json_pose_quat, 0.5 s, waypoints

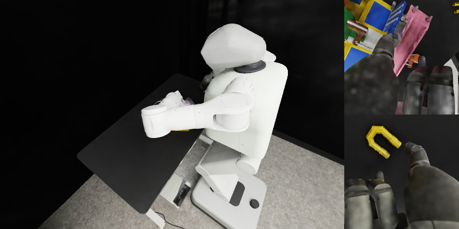R 315 -448 52, -6 -21 -98, -95 31 -1, 63, tips -55 -61 200, -53 -137 201, -24 -79 96, -4 -83 91, 16 -88 80. L 321 -64 158, 44 -75 -50, -90 -38 -22, 51, tips -49 65 200, -48 126 200, -25 76 100, -5 79 94, 14 83 85. Camera -22 656 935, 36 -57 -74, -84 -54 0
{"right": {"position": [0.315, -0.448, 0.052], "rotation": [0.087, 0.584, -0.804, 0.068], "gripper": 0.063, "thumb": [-0.055, -0.061, 0.200], "index": [-0.053, -0.137, 0.201], "middle": [-0.024, -0.079, 0.096], "ring": [-0.004, -0.083, 0.091], "little": [0.016, -0.088, 0.080]}, "left": {"position": [0.321, -0.064, 0.158], "rotation": [0.191, 0.692, -0.524, 0.459], "gripper": 0.051, "thumb": [-0.049, 0.065, 0.200], "index": [-0.048, 0.126, 0.200], "middle": [-0.025, 0.076, 0.100], "ring": [-0.005, 0.079, 0.094], "little": [0.014, 0.083, 0.085]}}

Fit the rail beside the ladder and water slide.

{"right": {"position": [0.315, -0.451, 0.041], "rotation": [0.090, 0.587, -0.801, 0.067], "gripper": 0.053, "thumb": [-0.053, -0.065, 0.200], "index": [-0.051, -0.133, 0.201]}, "left": {"gripper": 0.054, "thumb": [-0.049, 0.066, 0.199]}}
